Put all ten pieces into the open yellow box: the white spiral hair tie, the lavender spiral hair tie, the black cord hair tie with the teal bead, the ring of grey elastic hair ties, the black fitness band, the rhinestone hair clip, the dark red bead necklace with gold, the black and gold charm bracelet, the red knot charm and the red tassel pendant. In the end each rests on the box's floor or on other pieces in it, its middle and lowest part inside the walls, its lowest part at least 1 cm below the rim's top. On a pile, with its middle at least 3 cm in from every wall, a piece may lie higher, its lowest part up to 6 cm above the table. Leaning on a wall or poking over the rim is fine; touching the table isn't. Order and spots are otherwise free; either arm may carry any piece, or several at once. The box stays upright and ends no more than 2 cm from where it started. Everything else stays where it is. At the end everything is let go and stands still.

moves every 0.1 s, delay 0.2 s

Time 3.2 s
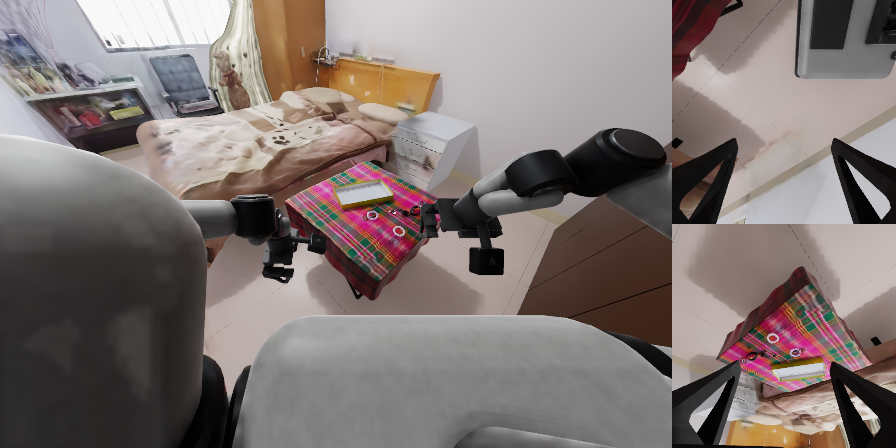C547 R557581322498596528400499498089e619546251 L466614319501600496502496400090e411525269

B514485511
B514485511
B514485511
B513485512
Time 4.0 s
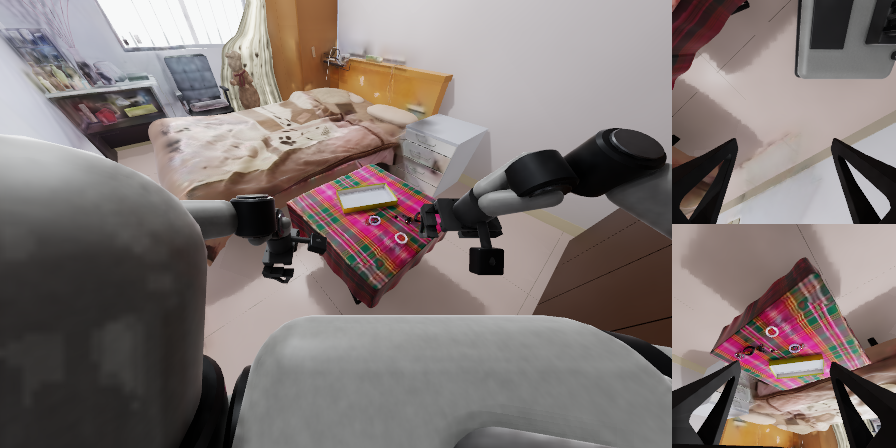C547 R560583320498596528400499497089e621548248 L468617316501600496503496400090e414528266

B513485511
B513485511
B513485511
B513485512
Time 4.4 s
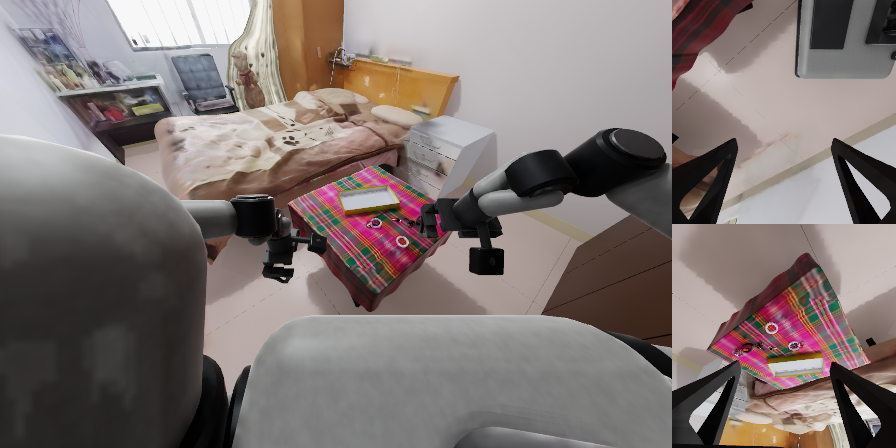C547 R559583319498596528400499498089e621548248 L468616316501600496502496400090e413527266

B513485512
B513485512
B513485512
B513485511
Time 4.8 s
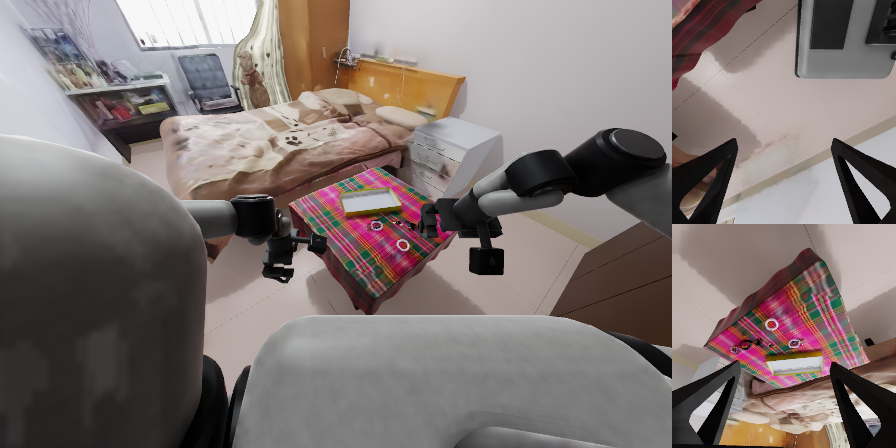C548 R561582319498596528400499498089e622547248 L469615316501600496502496400090e415526266

B513485511
B513485511
B513485512
B513485512
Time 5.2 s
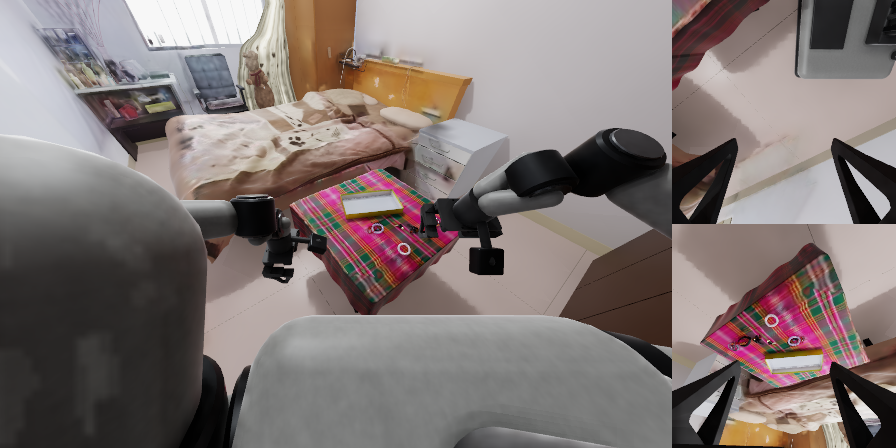C547 R562582318498596528400499497089e624547247 L471616314501600496503496400090e417527263

B513485512
B513485512
B513485512
B513485512
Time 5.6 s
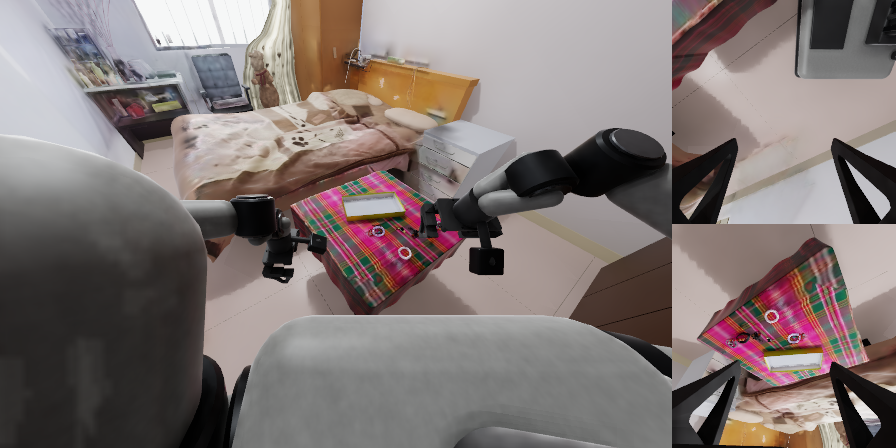C547 R559581320498596528400499497089e621546249 L468614316501600496503496400090e414525266

B513485511
B513485511
B513484511
B513484512
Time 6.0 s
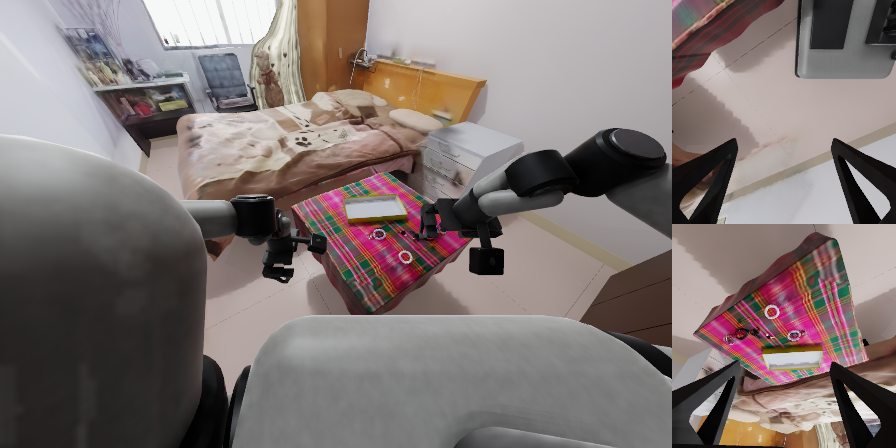C548 R560585318499596528400499499089e620550246 L468619316501600496501496400090e413530266

B513484512
B513485512
B513485511
B513485511
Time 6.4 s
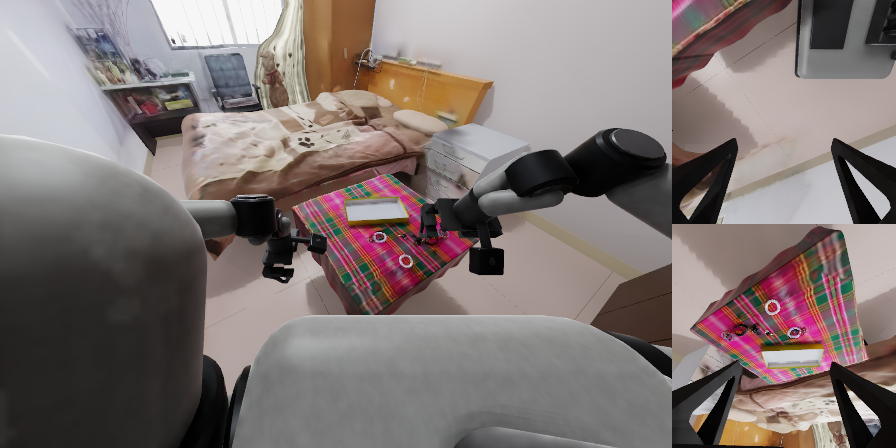C547 R557581318498596528400499498089e619545246 L466614314501600496502496400090e411525264

B513485512
B513485512
B513485512
B513485512
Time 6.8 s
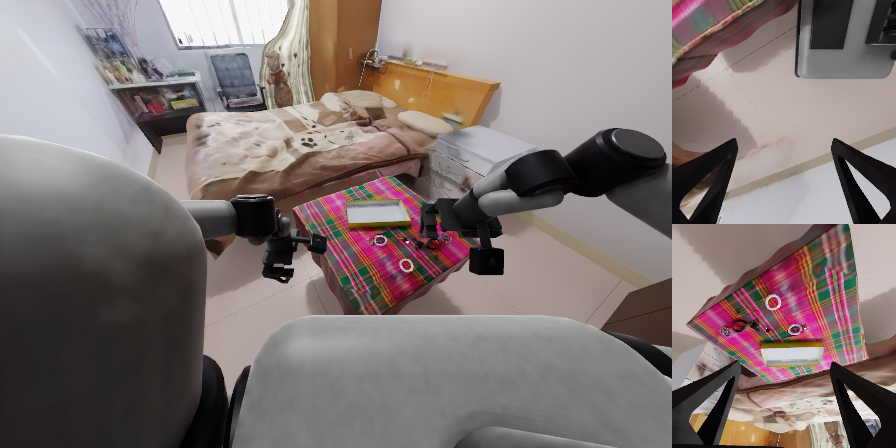C548 R558588318498596528400499497089e620553247 L466621314501600496503496400090e412532263

B513485511
B513485511
B513485511
B513485512
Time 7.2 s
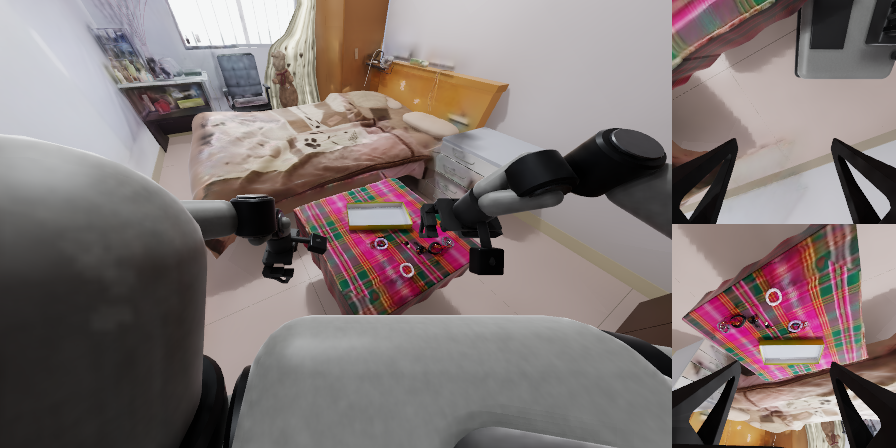C547 R561582320498596528400499499089e622546248 L470615318501600496502496400090e415526268

B513485512
B512484512
B512484512
B512484511
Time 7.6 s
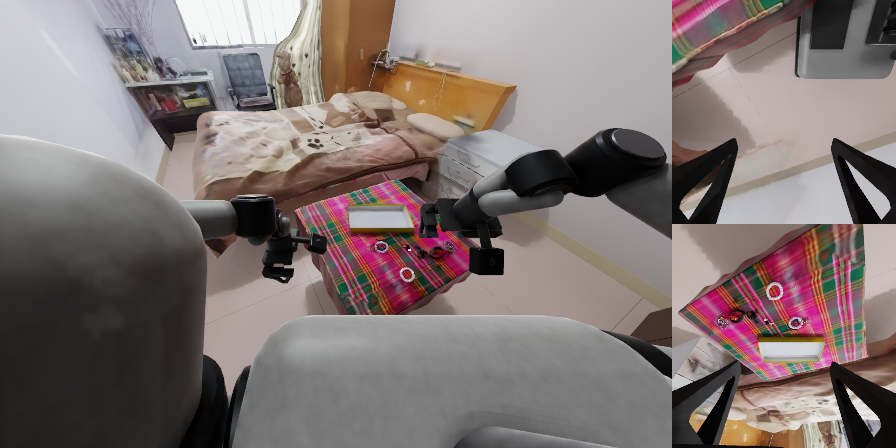C548 R565585319498596528400499498089e626550248 L473618316501600496502496400090e419529266

B513485511
B513485511
B513485512
B513485512
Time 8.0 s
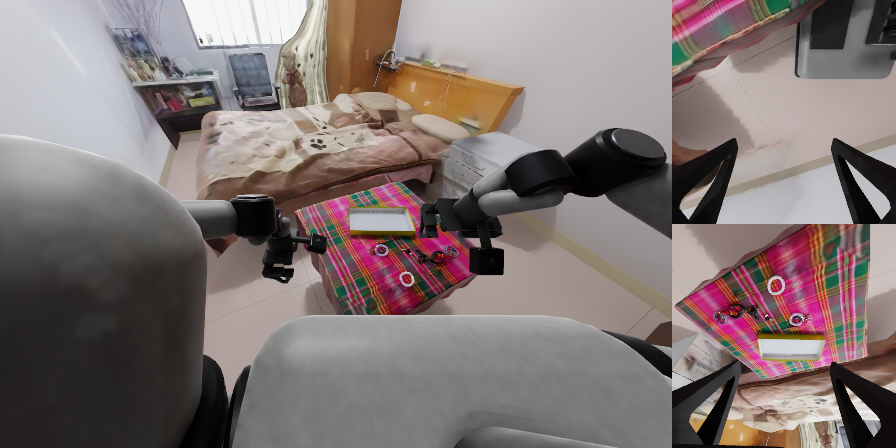C547 R562583317498596528400499498089e624547246 L471616315501600496502496400090e416527264

B513485512
B513485512
B513485512
B512485511
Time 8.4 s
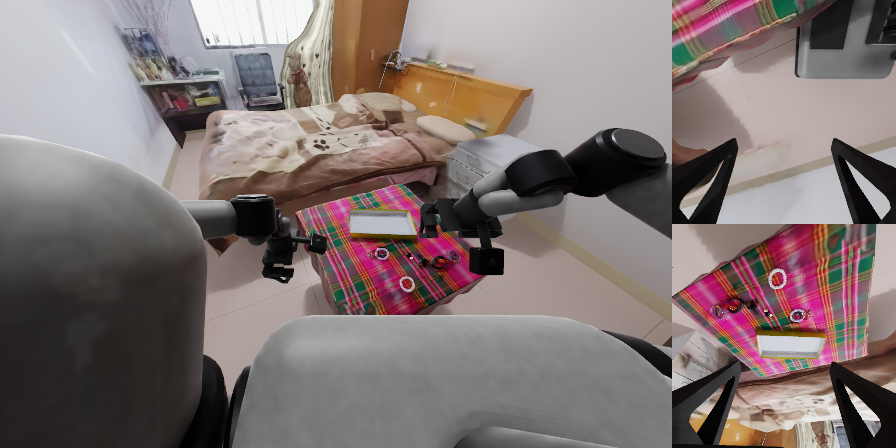C547 R560585316498596528400499498089e622549244 L469618313501600496502496400090e414529263

B512485511
B512485511
B513485512
B513484512
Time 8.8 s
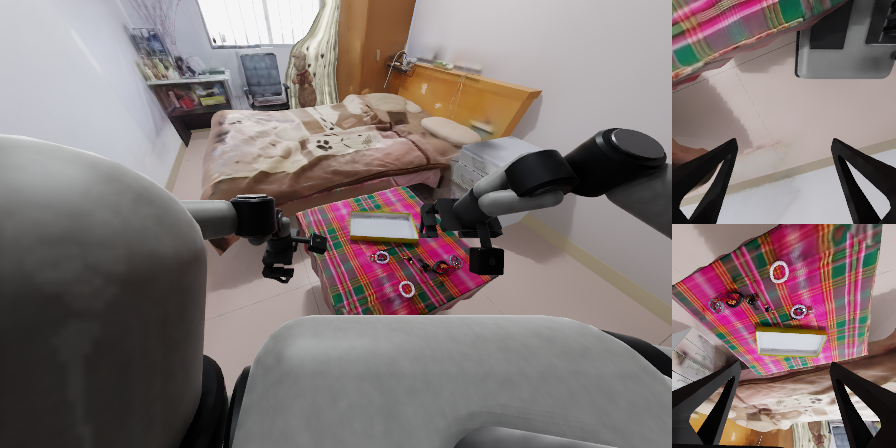C547 R562582321499596528400499499089e622547248 L470616319501600496501496400090e415527269

B509488508
B506492504
B503495502
hold
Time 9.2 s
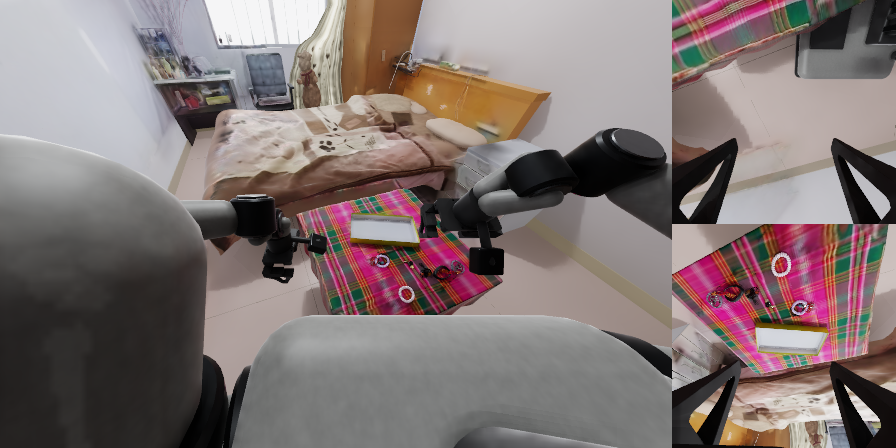C547 R562583318498596528400499497089e623548247 L470617315501600496503496400090e416528265

hold
hold
R500507500e500507500 L500507500e500507500
R500514500e500514500 L500514500e500514500
R499522498e501519502 L500518499e500518499
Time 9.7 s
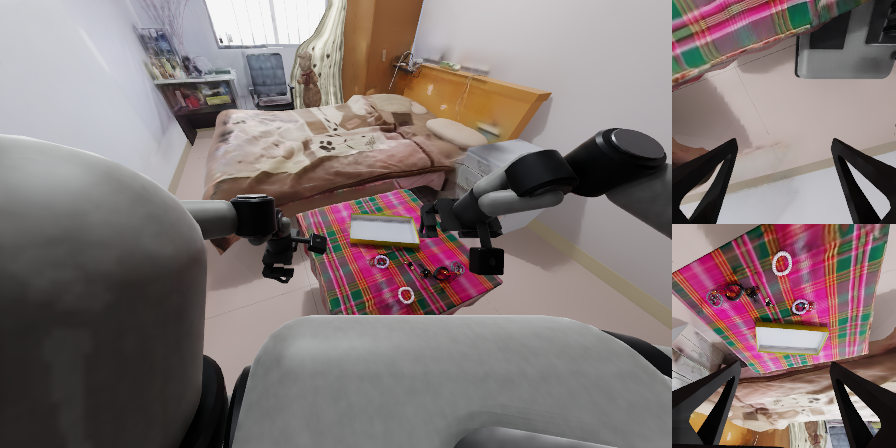C547 R562583319499596530400499498089e623549247 L470617315501600496502496400090e415529264

R499523499e502523502 L500521500e501521499
R499521500e501524501 L500522500e500523500
R499523499e502523502 L500522499e501522499
R499524499e502524503 L500522501e501522499
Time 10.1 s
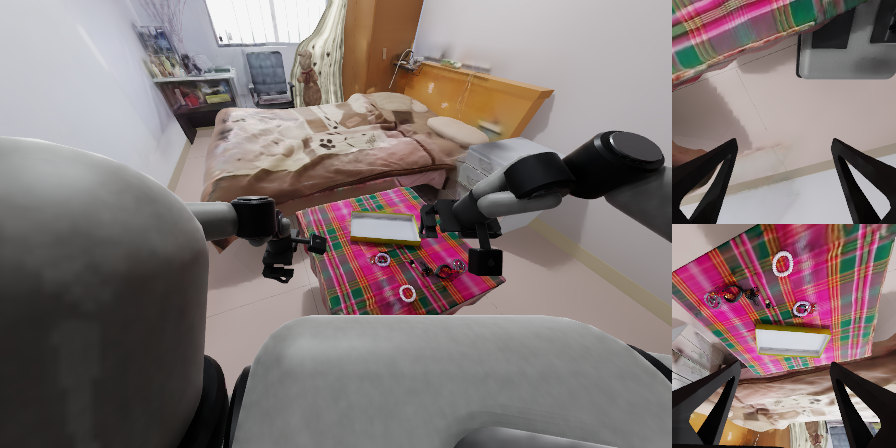C547 R561584318499596529400499499089e622549246 L469618315501600495502495400090e415529265

R499520500e501524501 L500522501e501522500
R499523499e502524502 L501521499e501522499
R499525499e502524503 L501522501e501523499
R499521500e502524501 L500523500e501523499
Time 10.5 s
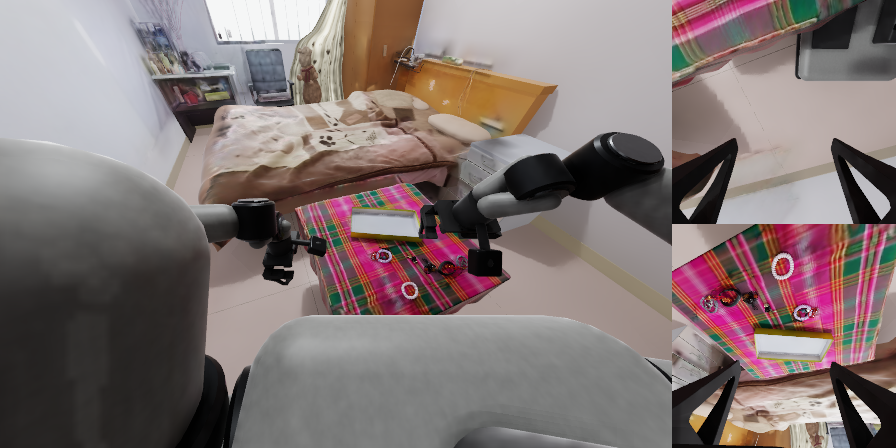C547 R561585320499596529400499499089e620550246 L469619317501600496501496400090e414530268

R499522499e502524502 L500522499e501521499
R499522500e502525503 L500521501e501522499
R500522501e502525502 L500522500e501523499
R501516500e501518500 L501518498e500518500
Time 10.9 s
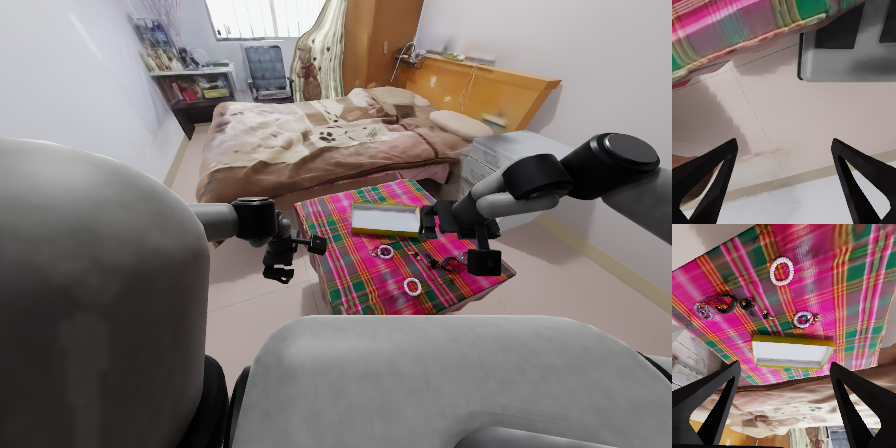C547 R563588320498596528400498497089e624552249 L471621317501600497503497400090e417532266

R500512499e502511502 L501511498e501510499
R499506500e503507504 L500504501e501505499
R500502501e502507501 L499504502e501505499
R501502501e501506500 L500506498e500505500
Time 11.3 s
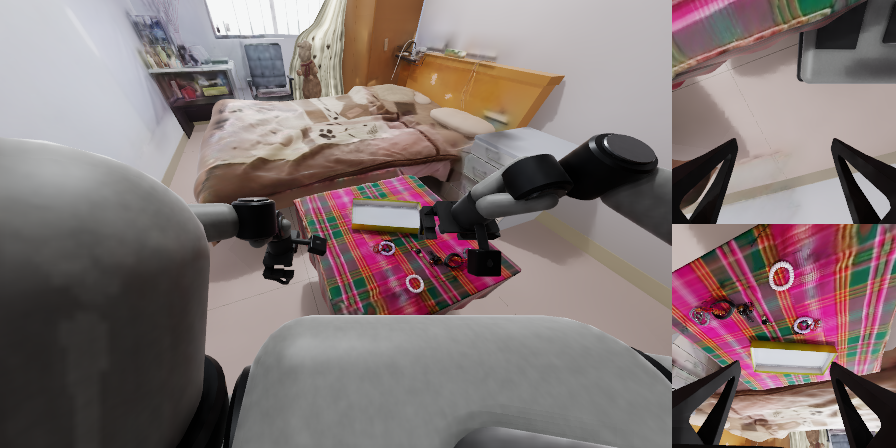C547 R560584320498596527400499499089e620547247 L469616320500600497500497400090e413527270

R500504500e500506500 L501505499e500505500
R500505500e501506500 L500505499e500505500
R500506500e501506502 L500505499e500504499
R500506499e502506502 L500504500e501504499
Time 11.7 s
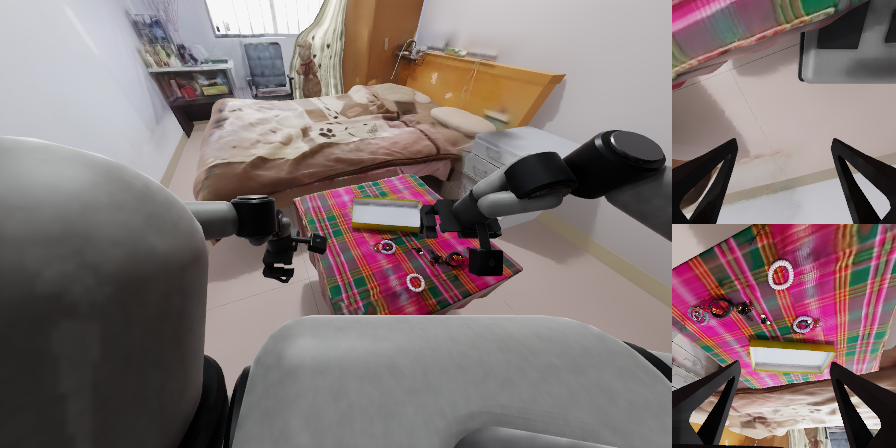C547 R562585317498596528400498500089e622550244 L470619315501600496501496400090e415530266

R500505500e502506502 L499504501e501504499
R500505500e503506503 L500504501e501505499
R500505500e503507503 L500503502e501504499
R500503501e502507501 L500504502e501505499
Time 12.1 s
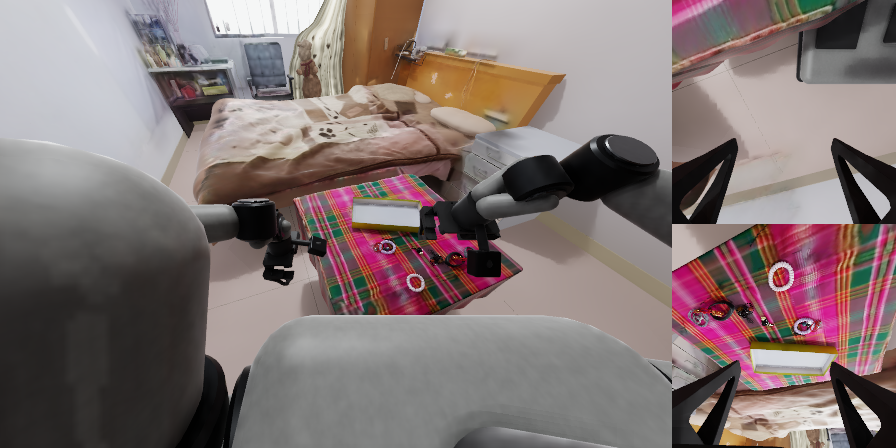C547 R562587317499596528400499500089e621551243 L470620315501600495500495400090e415531266

R501503501e501506500 L500506498e500505500
R500503500e501504500 L500504498e500503499
R500503499e501504500 L500503498e500503500
Re501503501 L500502499e500502500
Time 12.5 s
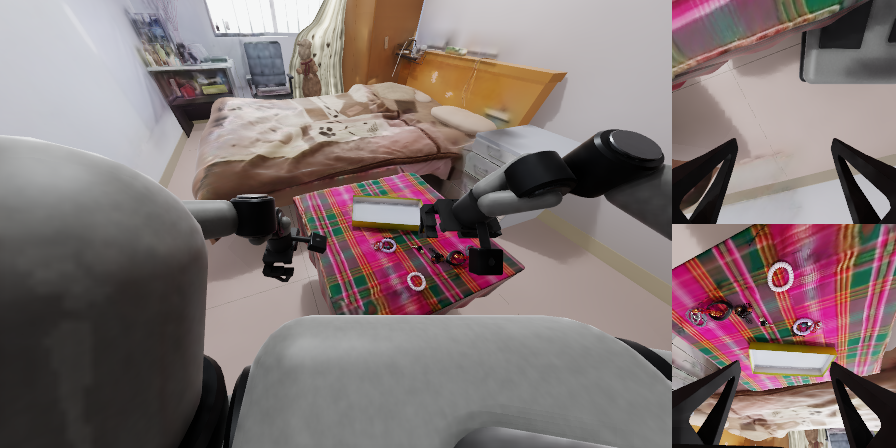C547 R562585316498596528400498499089e622550244 L470618316501600496501496400090e415529266

Re501503502 L501502499e501502500
Re501502502 L501502500e501502500
hold
hold
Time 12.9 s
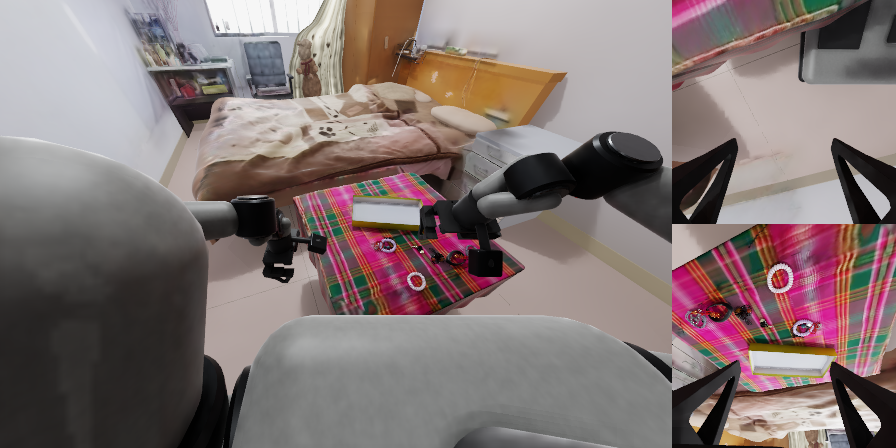C547 R562586316498596528400498499089e622550244 L470618316501600496501496400090e415530266

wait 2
R501501501e500501500
R502500503500502501500e500501500
R503500505499504502500e501501500
R505499508499506504500e501502500
R507497511500508505500e501502499
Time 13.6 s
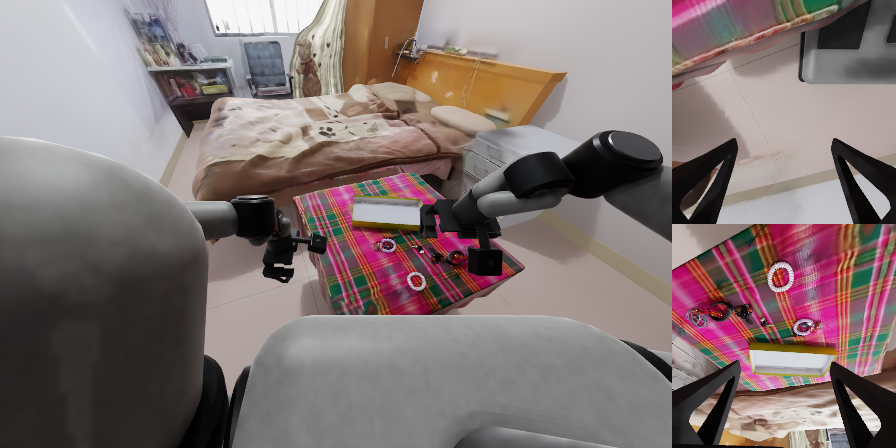C547 R562585317498596528400498501089e622550244 L470618316501600496501496400090e415530266

R508496513500509506500e501502499
R509494515500510508500e502502500
R510493518500512509500e502503500
R511491520500514510500e502503500
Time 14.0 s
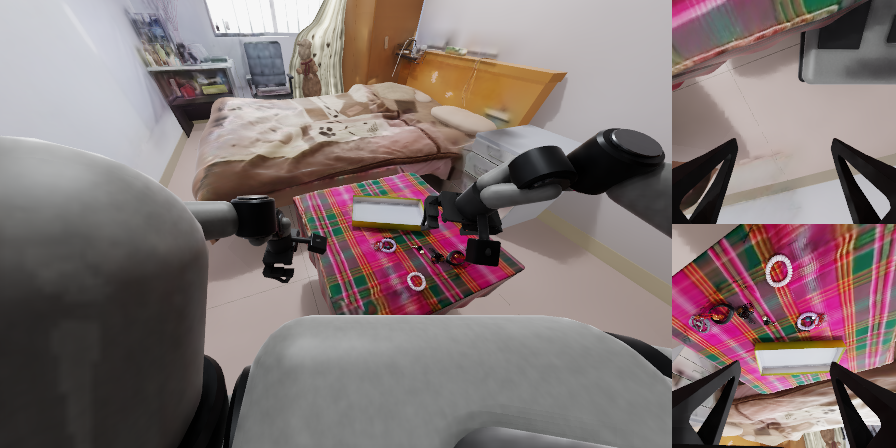C547 R565584322495596526401491513089e622550244 L470618316501600496501496400090e415530266

R512491521500515511500e502503501
R513491522500515512500e502505501
R513491524500515513500e502505503
R513489526500516514500e502505504
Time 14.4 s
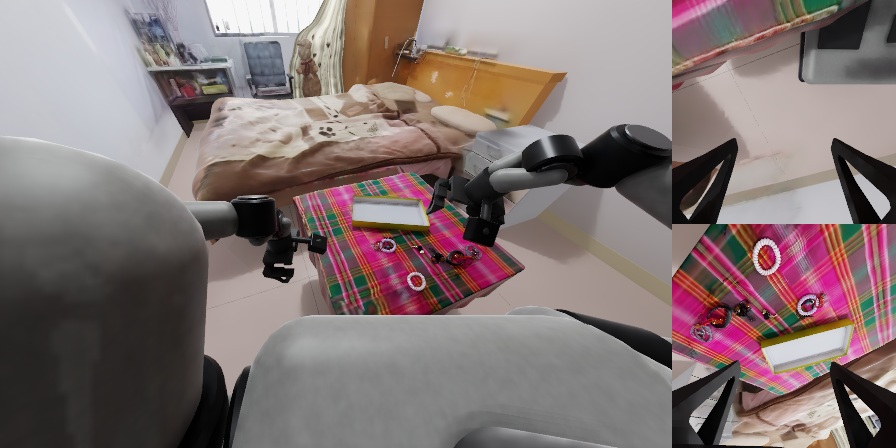C547 R569582329488596526407479531089e623551245 L470618316501600496500496400090e415530266

R512487527500517515500e501506505
R511488527500517515500e501507506
R510488527500516516500e500507507
R508490527499515516500e500507509
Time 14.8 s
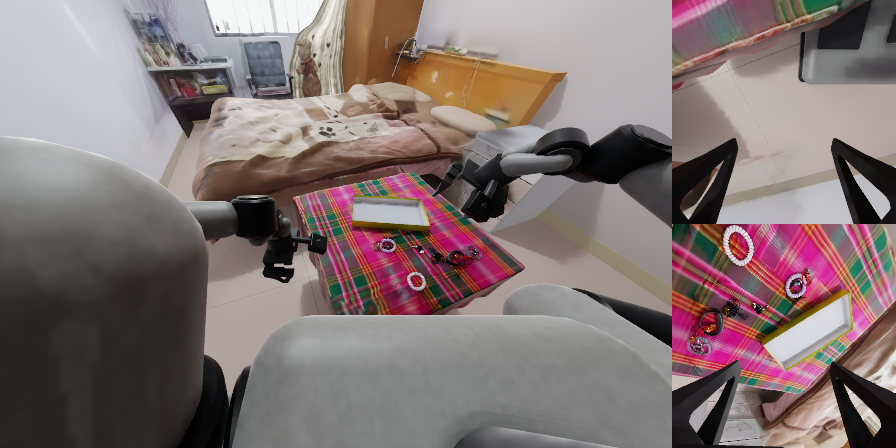C547 R574580338476593528422464552089e623552246 L470618316501600496500496400090e415530266

R505492528498515517500e499507511
R501492528498515517500e498506513
R498492528497514516500e498506514
R493494526496512515500e497506516
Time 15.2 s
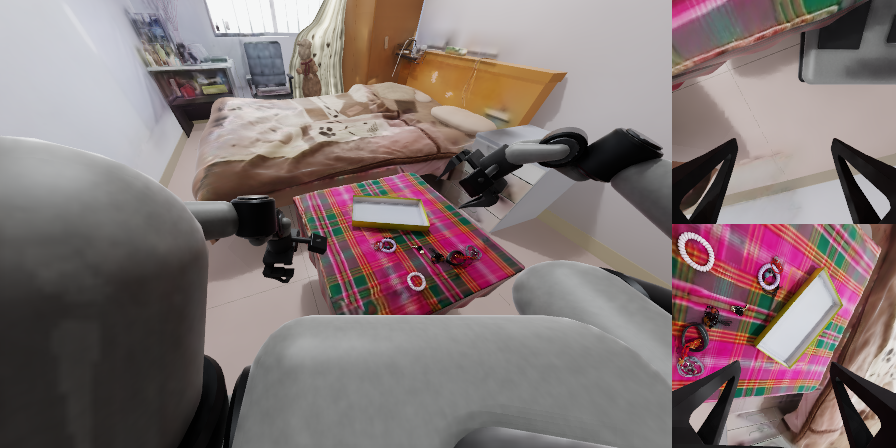C547 R577578350460586531449451571089e623555251 L470618316501600496500496400090e415530266

R488495526496511515500e496505517
R483496525496510515500e495503519
R478499523494509513500e494502520
R473501520493507511500e492501522
